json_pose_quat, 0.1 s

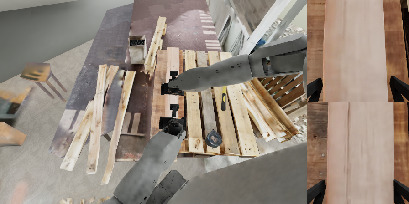R 503 -443 127, 32 -35 -88, -73 -68 1, 89. L 360 -295 125, 38 -42 -82, -74 -68 0, 90. Base. Head -42 60. Camera 185 5 913, 37 -34 -87, -68 -74 0
{"right": {"position": [0.503, -0.443, 0.127], "rotation": [0.102, 0.890, -0.385, 0.223], "gripper": 0.089}, "left": {"position": [0.360, -0.295, 0.125], "rotation": [0.122, 0.873, -0.384, 0.274], "gripper": 0.090}, "base": [0.000, 0.000, 0.000], "head": [-0.738, 1.052]}

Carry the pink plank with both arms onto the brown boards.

{"right": {"position": [0.503, -0.444, 0.128], "gripper": 0.090}}
